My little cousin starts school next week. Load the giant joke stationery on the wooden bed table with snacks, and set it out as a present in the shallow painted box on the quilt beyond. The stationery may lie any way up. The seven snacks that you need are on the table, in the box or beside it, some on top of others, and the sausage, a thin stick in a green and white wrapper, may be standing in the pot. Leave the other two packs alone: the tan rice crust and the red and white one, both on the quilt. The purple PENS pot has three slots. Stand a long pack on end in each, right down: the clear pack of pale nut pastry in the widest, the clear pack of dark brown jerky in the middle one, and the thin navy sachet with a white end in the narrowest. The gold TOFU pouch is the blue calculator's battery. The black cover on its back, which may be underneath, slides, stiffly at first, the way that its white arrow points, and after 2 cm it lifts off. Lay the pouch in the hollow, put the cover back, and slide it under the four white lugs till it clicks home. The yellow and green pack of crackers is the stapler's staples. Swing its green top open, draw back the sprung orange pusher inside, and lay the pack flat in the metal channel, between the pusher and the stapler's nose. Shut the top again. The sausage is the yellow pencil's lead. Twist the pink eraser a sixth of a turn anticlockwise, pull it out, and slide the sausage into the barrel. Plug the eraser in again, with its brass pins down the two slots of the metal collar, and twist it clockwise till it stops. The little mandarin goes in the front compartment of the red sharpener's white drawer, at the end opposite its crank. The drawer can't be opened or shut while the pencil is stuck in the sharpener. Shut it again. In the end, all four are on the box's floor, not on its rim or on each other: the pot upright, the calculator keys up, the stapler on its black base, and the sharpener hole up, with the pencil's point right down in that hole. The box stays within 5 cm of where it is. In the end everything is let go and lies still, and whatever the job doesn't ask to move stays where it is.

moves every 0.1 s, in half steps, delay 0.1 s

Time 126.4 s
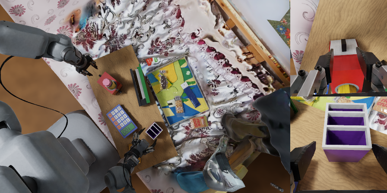C587 R506808219548570553574500433081e504733097 L435800295525595482562498578034e359658306

R516512513
R515512512
R514510510
R512508510
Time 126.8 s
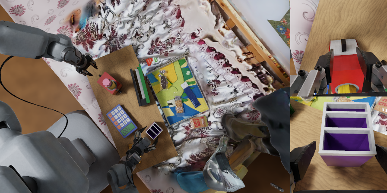C587 R508811221548570553574500433081e504735099 L435800295525595482562498578034e359658306

R512506508
R512506508
R512506508
R511504507
